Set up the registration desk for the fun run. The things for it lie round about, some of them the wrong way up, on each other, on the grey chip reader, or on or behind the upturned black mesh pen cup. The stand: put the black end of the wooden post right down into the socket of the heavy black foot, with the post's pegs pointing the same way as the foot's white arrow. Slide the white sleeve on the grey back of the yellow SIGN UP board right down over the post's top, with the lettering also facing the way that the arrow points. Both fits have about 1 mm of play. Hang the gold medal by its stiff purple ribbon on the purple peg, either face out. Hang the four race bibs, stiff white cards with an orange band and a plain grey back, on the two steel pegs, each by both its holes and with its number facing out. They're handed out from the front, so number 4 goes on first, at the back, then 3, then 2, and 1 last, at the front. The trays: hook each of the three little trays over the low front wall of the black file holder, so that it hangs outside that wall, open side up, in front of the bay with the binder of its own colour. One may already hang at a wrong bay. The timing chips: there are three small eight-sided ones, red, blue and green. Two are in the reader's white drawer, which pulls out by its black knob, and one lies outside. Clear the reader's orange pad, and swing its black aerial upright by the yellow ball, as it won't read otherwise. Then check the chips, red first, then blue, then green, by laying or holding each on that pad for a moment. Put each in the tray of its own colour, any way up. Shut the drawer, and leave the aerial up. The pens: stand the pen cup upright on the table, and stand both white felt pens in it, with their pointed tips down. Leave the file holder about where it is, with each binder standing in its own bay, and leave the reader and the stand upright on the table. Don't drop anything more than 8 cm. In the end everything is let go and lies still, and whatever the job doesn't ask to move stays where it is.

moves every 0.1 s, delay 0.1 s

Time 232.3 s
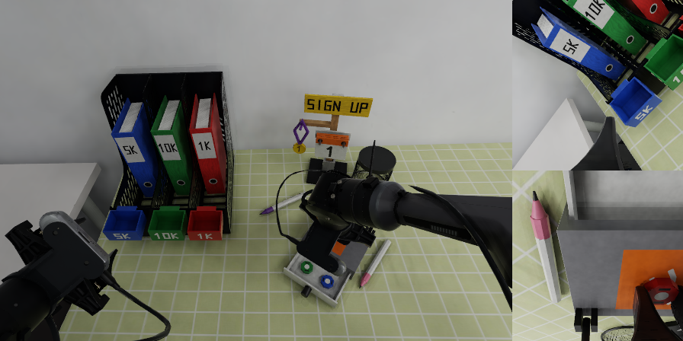C548 R536637327523593530420500561023 L434598304500553584558569456059

R496503500
R496503500
R496503500
R497503500
R497503499
R497503499
R497503499
R497503499
R498503499
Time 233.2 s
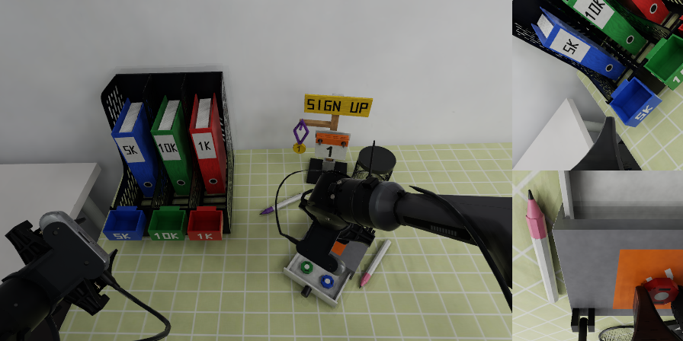C548 R536637327522592531420499560023 L434598304500553584558569456059

R498503499
R498503498
R498503498
R499503498
R499503498
R498490498
R498478498
R485470501500495502500
R471462505501491504500
